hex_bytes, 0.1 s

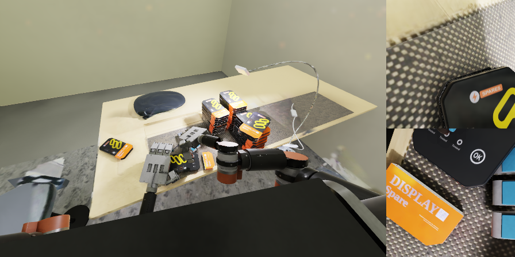R -12 611 360, 30 90 -32, 8 -36 -93, 39, tips -99 -62 138, -102 -115 137, -75 -131 134, -49 -146 130. L -115 619 307, -3 96 26, -44 -25 87, 105, tips -102 46 144, -134 170 142, -106 188 141, -74 198 139. Base. Head -11 49. Camera 648, 0 74 68, 100 0 0

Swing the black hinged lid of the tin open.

800800800800800800B8780080080080080080080080080080080080083E81D7EC8008008002AB8008008008008008008008008008008008008008007FD800800
